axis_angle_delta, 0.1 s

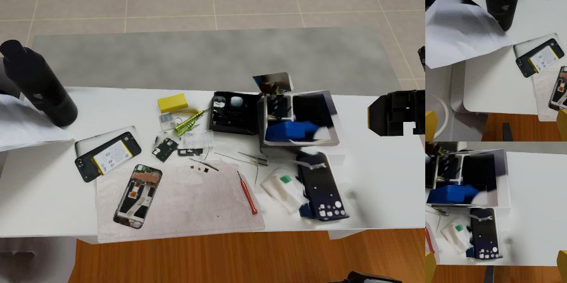R 279 -358 308, 47 -2 -88, -3 -100 0, 93. L 274 353 318, 50 1 -87, 0 -100 -1, 93. Camera 54 -4 719, 43 -7 -90, -8 -100 4

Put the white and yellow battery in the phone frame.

left position: 0.3 -0.5 -0.8; rotation: 0.29 0.47 -0.83 2.1
